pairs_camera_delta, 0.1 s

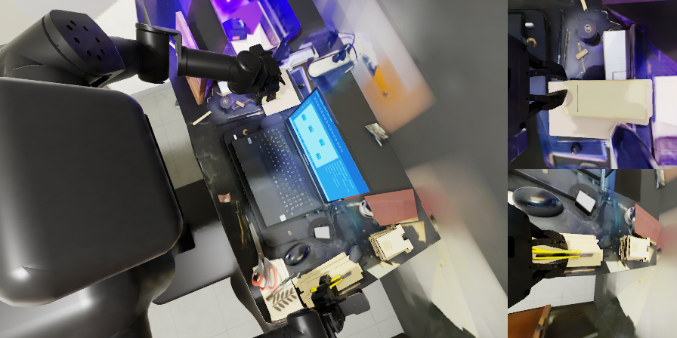R 274 406 843, 40 0 92, 47 86 -21, 24. L 43 -283 1006, -3 16 99, 93 -35 8, 24. Camera 944, 0 -23 -97

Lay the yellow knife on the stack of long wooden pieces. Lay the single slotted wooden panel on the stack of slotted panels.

R: rotation rx=+0.0 ry=-0.1 rz=+0.0 grip=-24 | L: position x=+0 y=-2 z=+0 rotation rx=+0.2 ry=-0.1 rz=+0.1 grip=-24
